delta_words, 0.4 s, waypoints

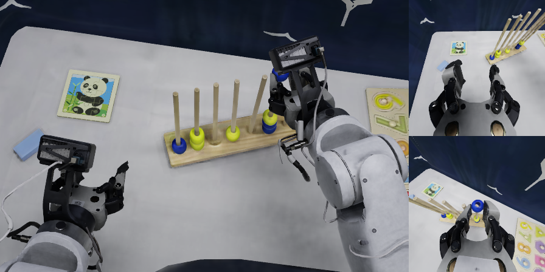R 127 780 450, -32 43 84, 93 0 36, 26. L -158 786 295, 16 47 87, 98 0 -18, 58. Camera 988, 0 92 40, 100 0 0

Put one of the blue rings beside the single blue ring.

R left 34 up 47 near 7 tipaway 3 tipleft 1 close 11 L right 0 tipaway 0 close 1
